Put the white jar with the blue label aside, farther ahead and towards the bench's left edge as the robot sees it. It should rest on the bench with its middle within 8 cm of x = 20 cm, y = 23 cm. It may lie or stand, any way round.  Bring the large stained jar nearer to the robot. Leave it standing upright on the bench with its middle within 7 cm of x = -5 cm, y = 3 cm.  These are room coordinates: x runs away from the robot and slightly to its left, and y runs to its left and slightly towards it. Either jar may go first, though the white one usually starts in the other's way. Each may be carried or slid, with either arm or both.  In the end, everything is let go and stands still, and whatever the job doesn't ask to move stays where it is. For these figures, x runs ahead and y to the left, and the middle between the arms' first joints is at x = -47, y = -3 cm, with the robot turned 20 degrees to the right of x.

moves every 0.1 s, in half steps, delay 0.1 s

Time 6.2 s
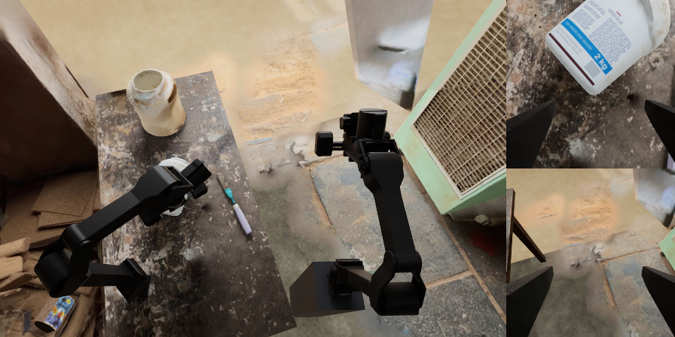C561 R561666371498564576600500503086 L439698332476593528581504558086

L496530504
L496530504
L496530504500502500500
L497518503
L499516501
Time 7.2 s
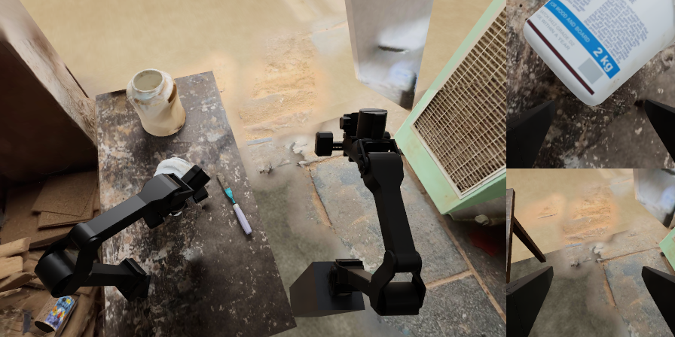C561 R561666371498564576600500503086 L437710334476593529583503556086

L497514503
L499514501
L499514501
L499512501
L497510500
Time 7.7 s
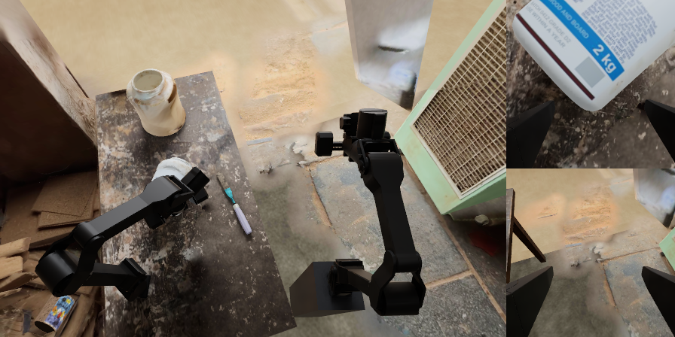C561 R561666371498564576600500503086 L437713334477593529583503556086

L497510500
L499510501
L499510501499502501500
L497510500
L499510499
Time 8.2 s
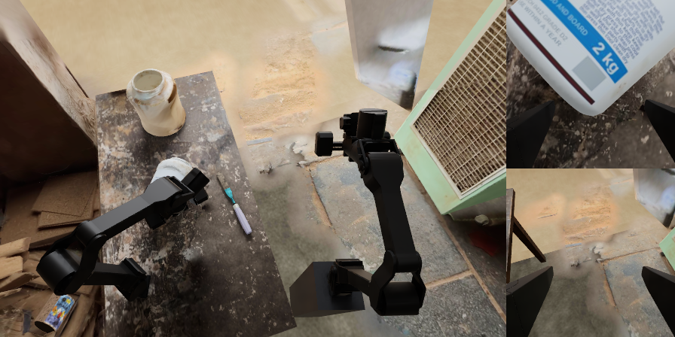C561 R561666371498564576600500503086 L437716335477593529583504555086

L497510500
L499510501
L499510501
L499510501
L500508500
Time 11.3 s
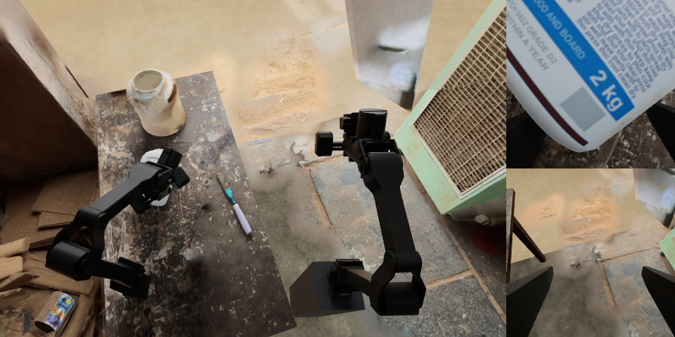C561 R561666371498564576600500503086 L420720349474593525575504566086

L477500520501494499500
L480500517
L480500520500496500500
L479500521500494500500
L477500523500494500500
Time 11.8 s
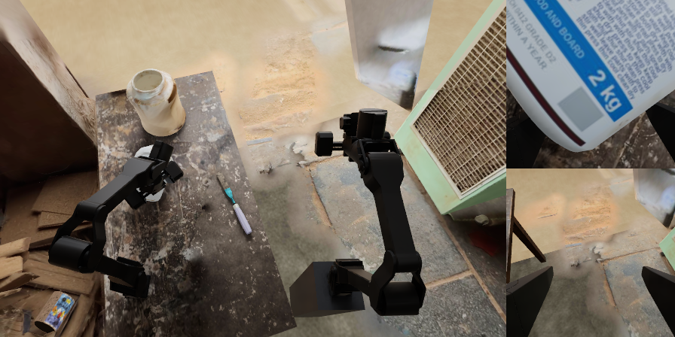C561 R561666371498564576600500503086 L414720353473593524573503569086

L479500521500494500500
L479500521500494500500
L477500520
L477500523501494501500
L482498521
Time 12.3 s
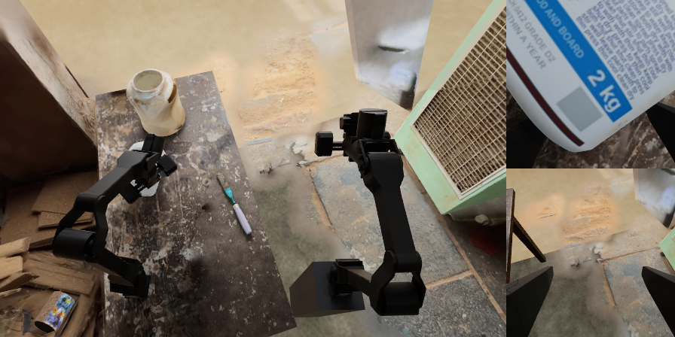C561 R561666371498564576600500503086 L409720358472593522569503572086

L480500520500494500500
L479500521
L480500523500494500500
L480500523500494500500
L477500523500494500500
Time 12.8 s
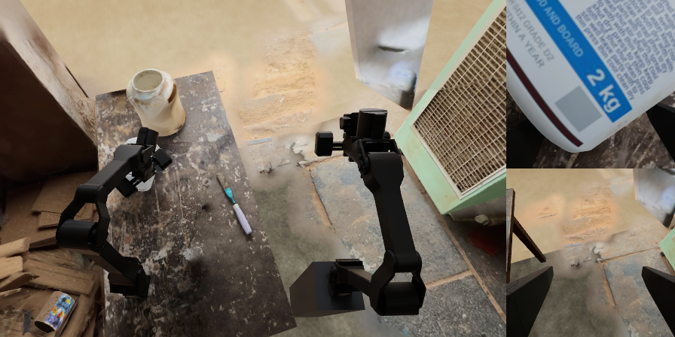C561 R561666371498564576600500503086 L404720364471593521566504575086

L477500523
L480500523500494500500
L482500521500494500500
L481498524500494500500
L479500524
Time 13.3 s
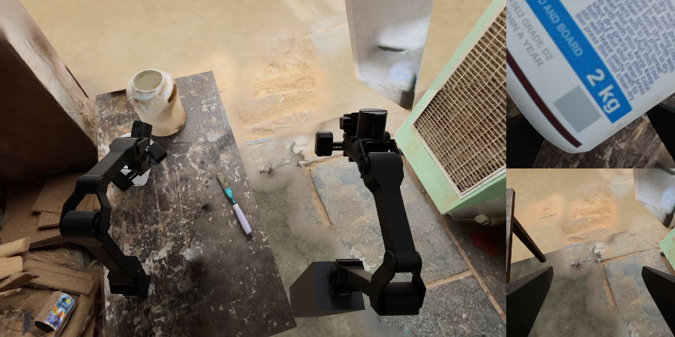C561 R561666371498564576600500503086 L399721369470593519562504578086

L480500523500496500500
L480500523500494500500
L481500524501494501500
L480500525501494501500
L480502523500494500500
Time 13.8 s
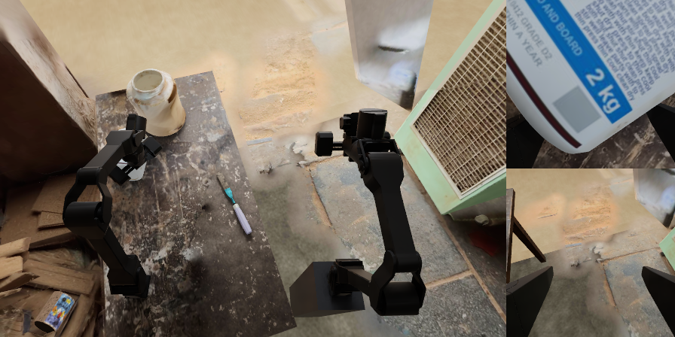C561 R561666371498564576600500503086 L395721375469593518559504580086

L480500523
L487498515500496500500
L489500514
L487500515500496500500
L487500518
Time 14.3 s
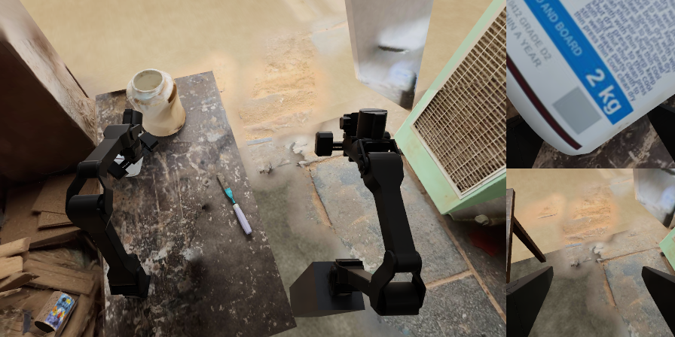C561 R561666371498564576600500503086 L391721379469593517556504583086

L490500516500496500500
L490500516
L490500513500496500500
L489500511
L490500510500496500500
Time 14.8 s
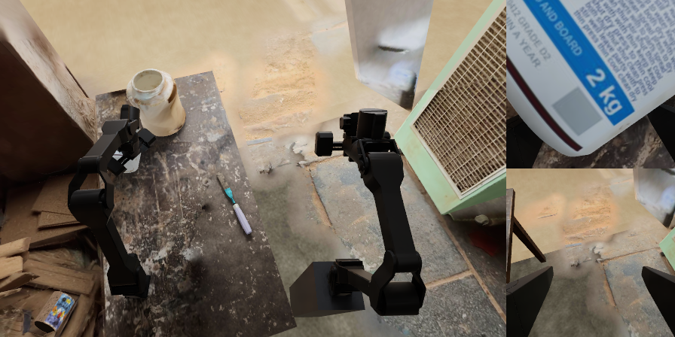C561 R561666371498564576600500503086 L388721383468593516554504584086

L493500510
L493500510
L493500507
L493502507500498500500
L494502508
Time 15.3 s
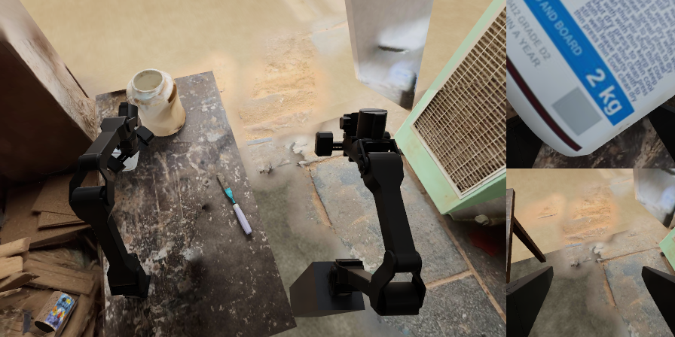C561 R561666371498564576600500503086 L387721385468594515553504585086

L494498508500496500500
L494500508
L493500507
L494500508
L491498508503498500500
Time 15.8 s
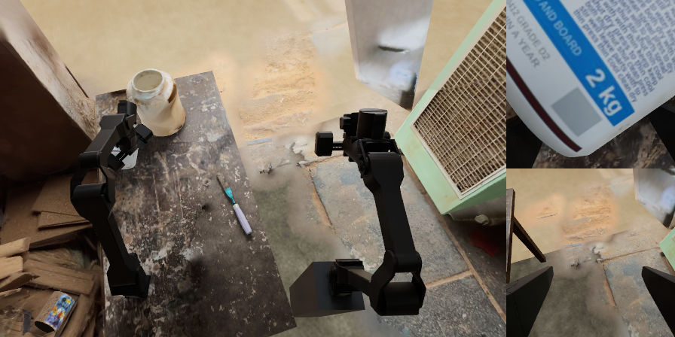C561 R561666371498564576600500503086 L385721387468594515551504586086

L493500507
L494500506
L499500504
hold
hold
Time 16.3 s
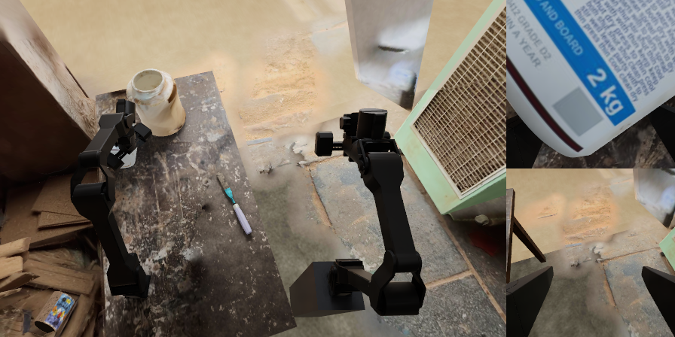C561 R561666371498564576600500503086 L384721388468593515551504586086

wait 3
L517482489
L534464480
L537452478503502500500
L526450477506504500500
L513434479513516501500
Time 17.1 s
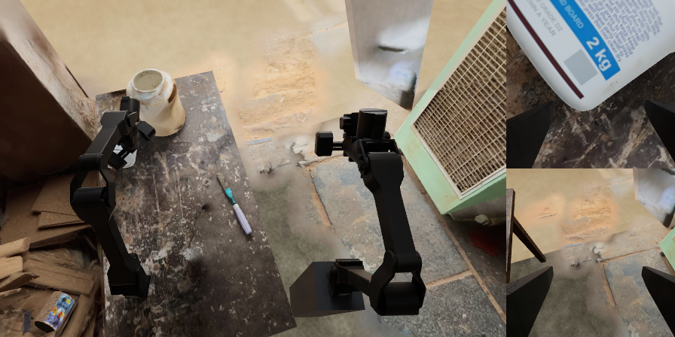C561 R561666371498564576600500503086 L390714385468593517552502586086

L504416479518526502500
L503416500521530502500
L503424520523530503500
L503434548523530506491
L503444565523530509491
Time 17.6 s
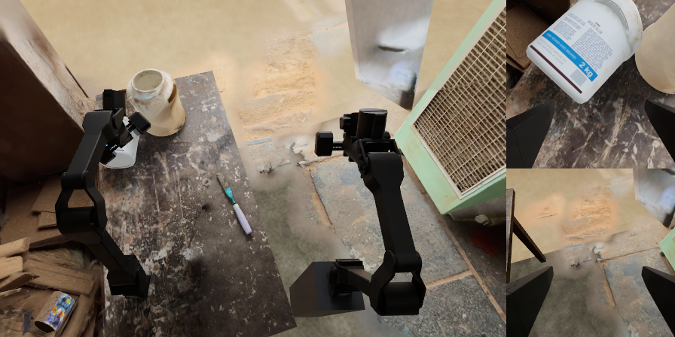C561 R561666371498564576600500503086 L391695386473588538569490571082

L504450575523528511493
L502452576523528511500
L501450575521528513492
L504452575521528513500
L502454574523526514491
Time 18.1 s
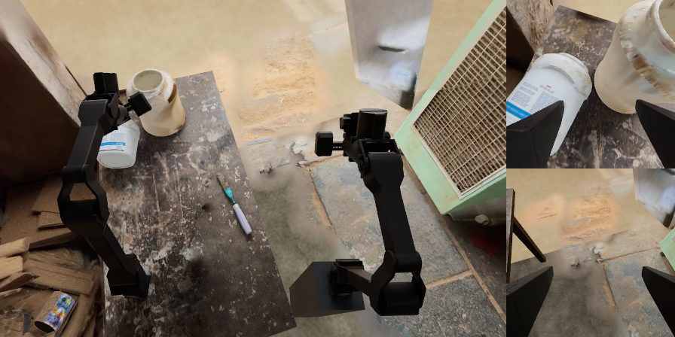C561 R561666371498564576600500503086 L392682407479575562587486547061

L502454574523526517500
L502454574523524520490
L504452572523524520500
L502458571521522518491
L502458571523522520500
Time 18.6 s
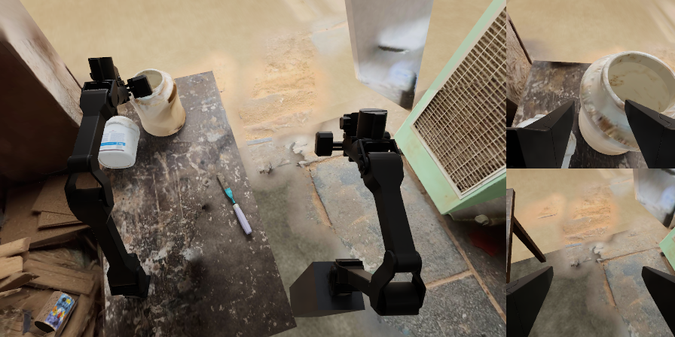C561 R561666371498564576600500503086 L393672424484560578596492526050

L501460564521520521492
L501462558520518520500
L501480533510510510500
L501494510
hold
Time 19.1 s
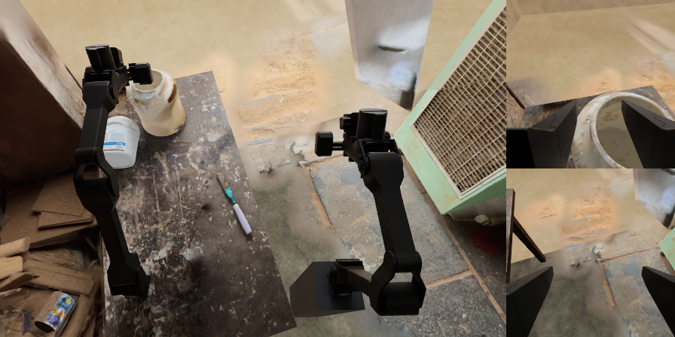C561 R561666371498564576600500503086 L394665437489546588599502511042

hold
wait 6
L500512506
L499522513
L499526516497500500500
L500524514
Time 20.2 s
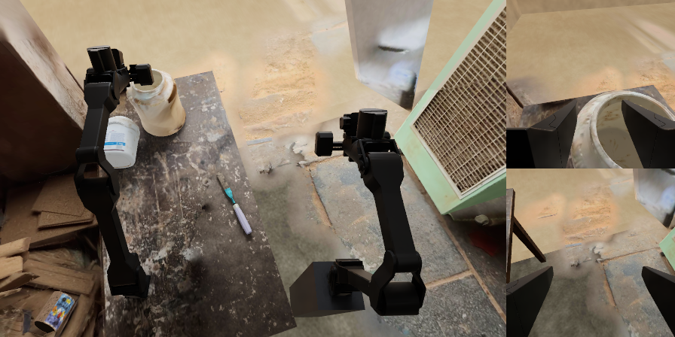C561 R561666371498564576600500503086 L393667438489547588599502512042

L500524514
L497524514
L497528514497500500500
L497524514
L497524514
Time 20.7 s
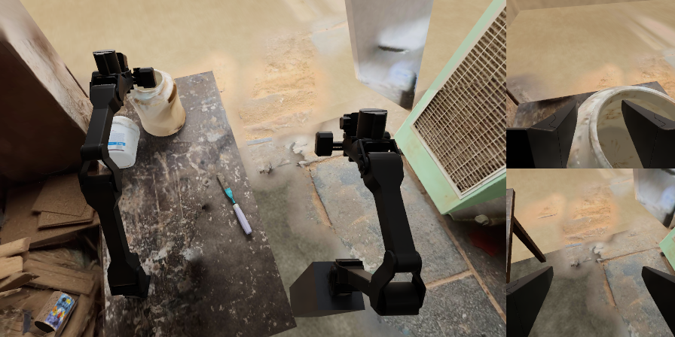C561 R561666371498564576600500503086 L393674442489549587599502512042

L497524514497500500500
L497526514
L499518510
L497516508
L499520510
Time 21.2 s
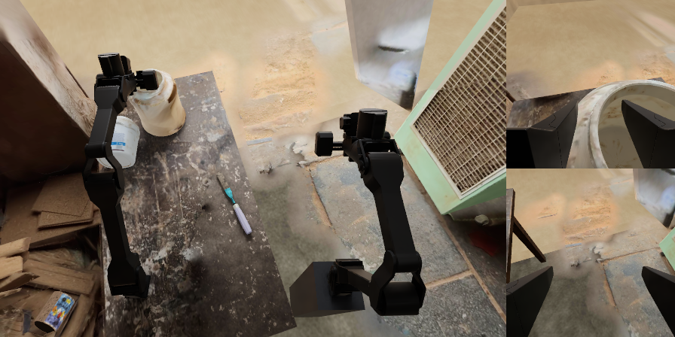C561 R561666371498564576600500503086 L393680445489550586599502512042

L497522511
L500524511
L497516508
L499514501497500500460
L497512500497500500460
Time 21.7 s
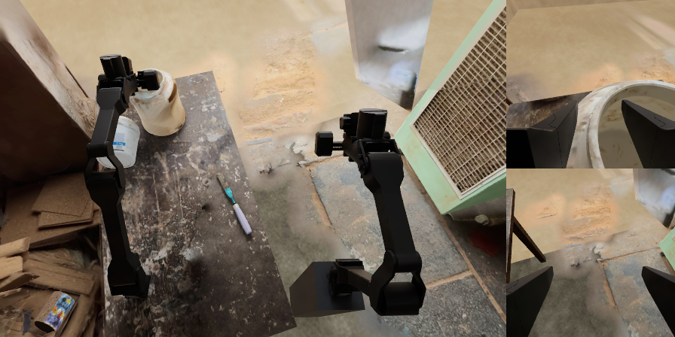C561 R561666371498564576600500503086 L393681447490548587599501511027

L500514500497500500474
L499512501497500500487
L500514500497500500487
L497512500499500501487
L501496490
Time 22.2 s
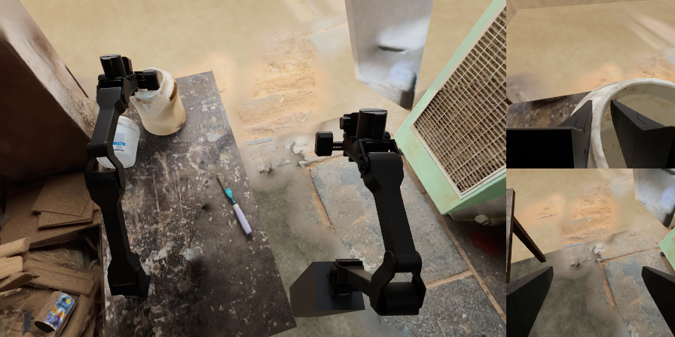C561 R561666371498564576600500503086 L393681447490548587599501511014

L500480480
L502470476
L500458475
L503470486
L500484494
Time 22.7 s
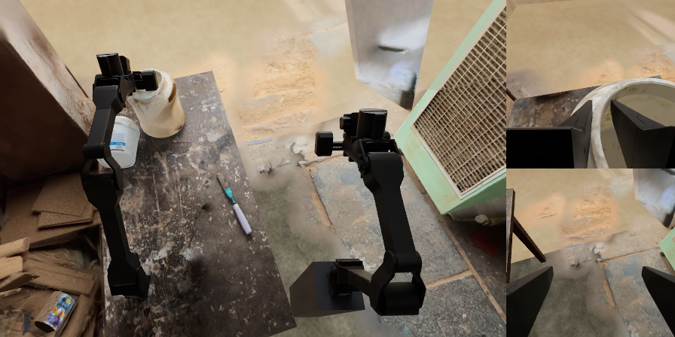C561 R561666371498564576600500503086 L393677442490551586599502511014

L500494500
L500494500
L503492500
L500492500
L500496500
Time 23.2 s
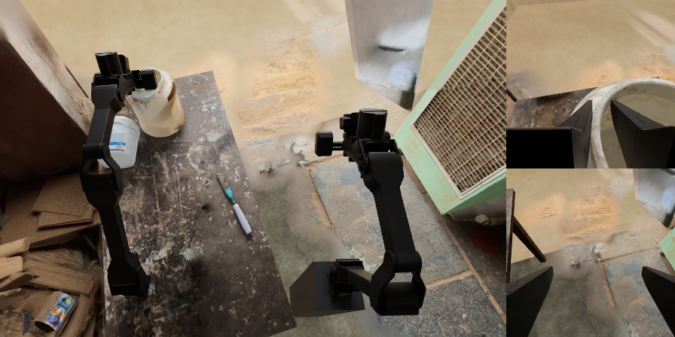C561 R561666371498564576600500503086 L393677442490551586599502511014

hold
hold
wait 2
L503500497
L510494490
L518488482500502500490
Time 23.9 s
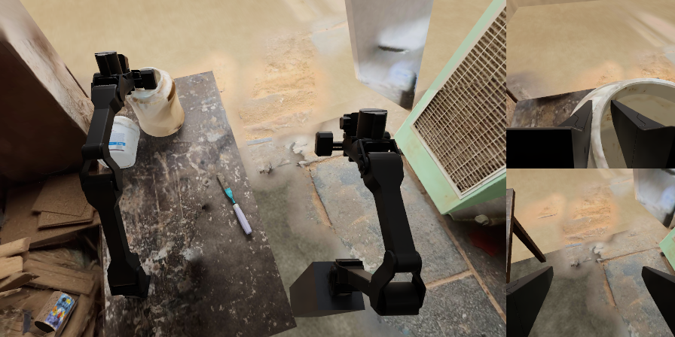C561 R561666371498564576600500503086 L393676442489550586599502511014

L527484473500504500490
L536482462500506500490
L543484452500508500490
L547486442500508500490
L550486434500510500490
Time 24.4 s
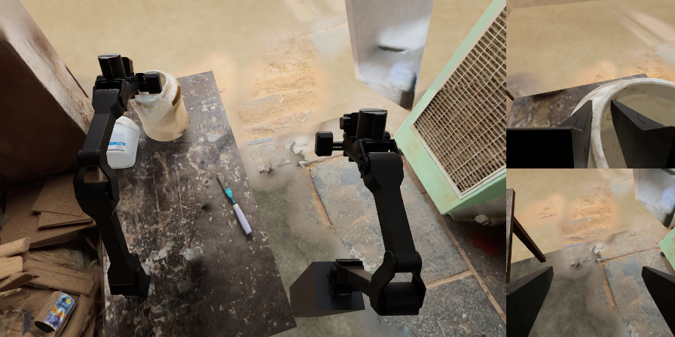C561 R561666371498564576600500503086 L401671433493550586600502507014

L550490425499510499490
L548496418500510500490
L546504413500508500490
L546510410501510499490
L541514408501510499490
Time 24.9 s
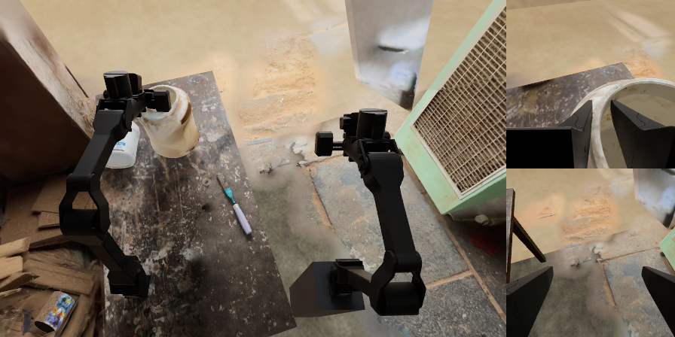C561 R561666371498564576600500503086 L414669412500550587600502498014

L536520411500510500490
L534526415500508500490
L527528420500508500490
L522532428500508500490
L517530438500506500490
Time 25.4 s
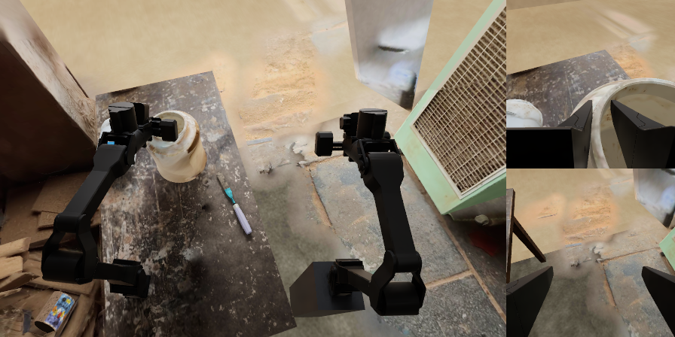C561 R561666371498564576600500503086 L422674391507549587600502491014

L516526451499504499490
L511520463
L506512480500502500490
L503504492
hold
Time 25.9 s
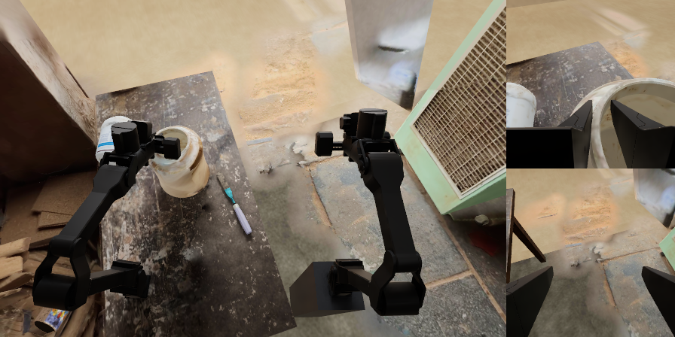C561 R561666371498564576600500503086 L424679381510549586599501488014

hold
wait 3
L499506499
L499506499
L501510496
L499508496
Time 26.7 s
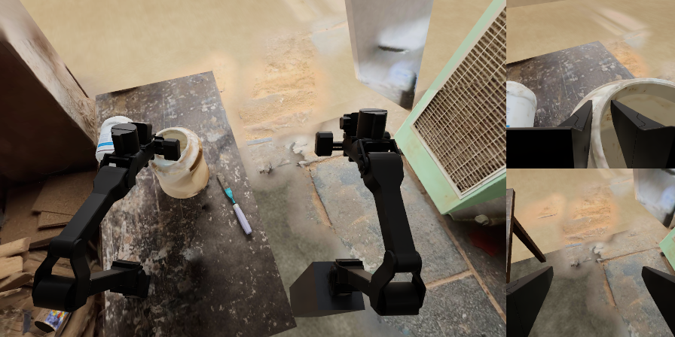C561 R561666371498564576600500503086 L424680380510549586599502488014

L500506497500502500490
L499508499
L499508499
L499510499
L500508500
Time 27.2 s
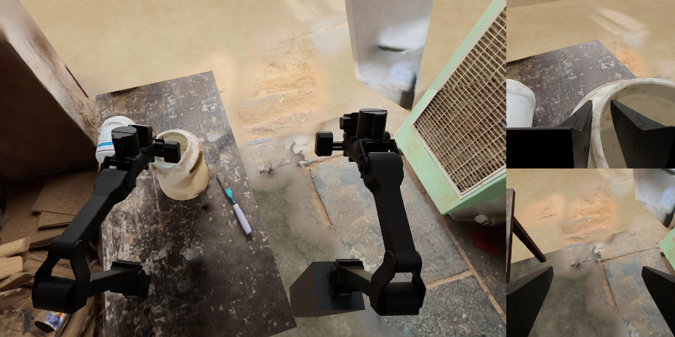C561 R561666371498564576600500503086 L424681380511549586599502487014

L500512500
L500512500
L500500500
L500500500500500500490
hold
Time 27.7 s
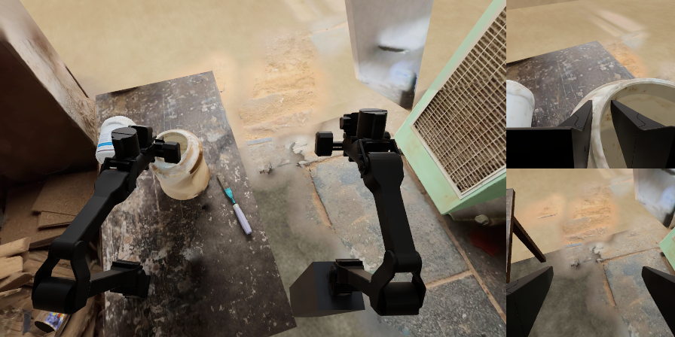C561 R561666371498564576600500503086 L424681380511548587599501487014

L499504501
L500506500499500501529
L500504500500500500529
L500502500499500499526
L499504499499500499505
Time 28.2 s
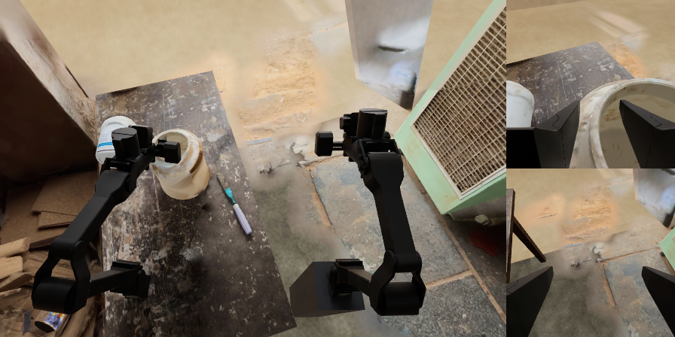C561 R561666371498564576600500503086 L425681380511548587599501487041

hold
hold
hold
hold
L501474499
L499448499
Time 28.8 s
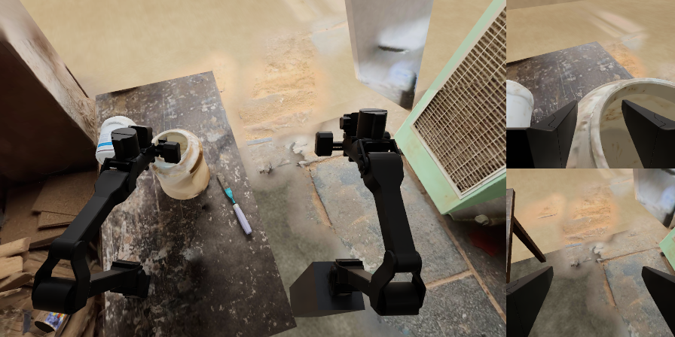C561 R561666371498564576600500503086 L424681380511548587599500487042

L496420476501500501524
L495412455501500501524
L495426446501500501532
L493444448501500499518
L497468469501500499510
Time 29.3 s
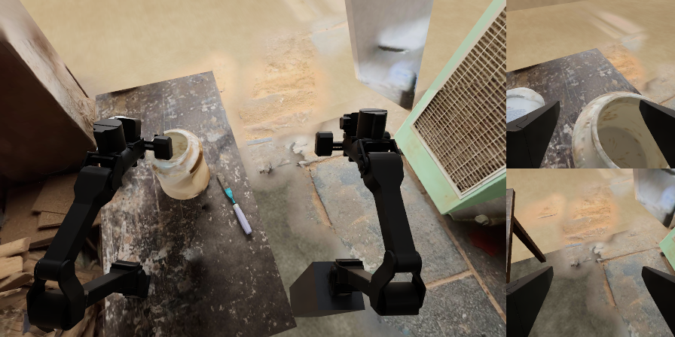C561 R561666371498564576600500503086 L423664372511549587599501487083

L500486489
hold
L500496500
L500496500
L500496500
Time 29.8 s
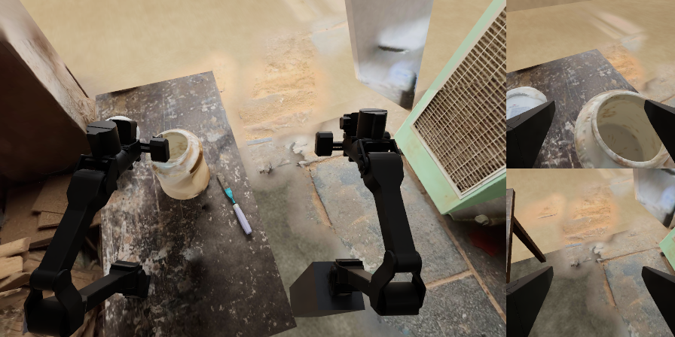C561 R561666371498564576600500503086 L423662369511549587599501487086

hold
L500496500
hold
hold
hold
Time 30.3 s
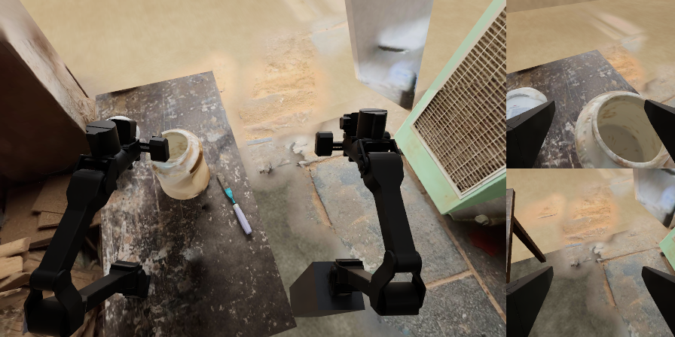C561 R561666371498564576600500503086 L423662369511548587599501487086

hold
hold
hold
hold
hold
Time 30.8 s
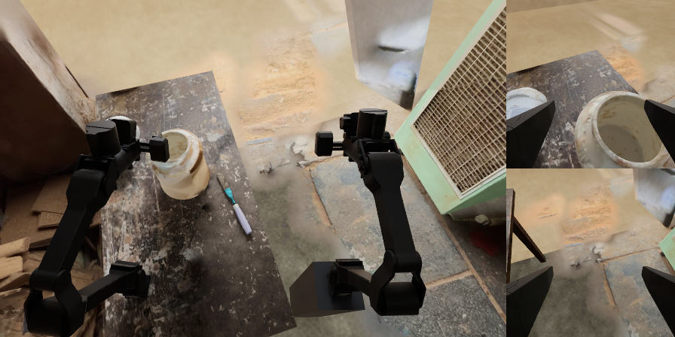C561 R561666371498564576600500503086 L423662369511548587599501487086

hold
hold
hold
hold
hold
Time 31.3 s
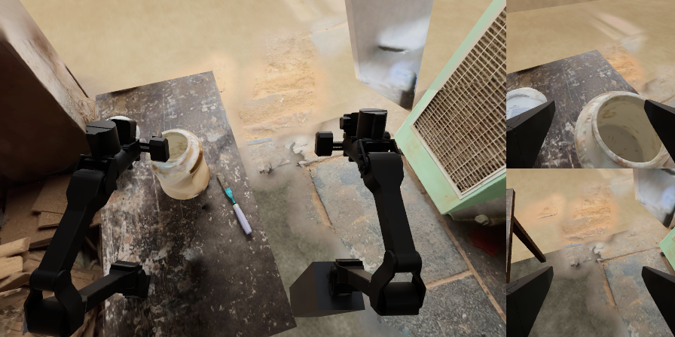C561 R561666371498564576600500503086 L423661369511548587599501487086

done
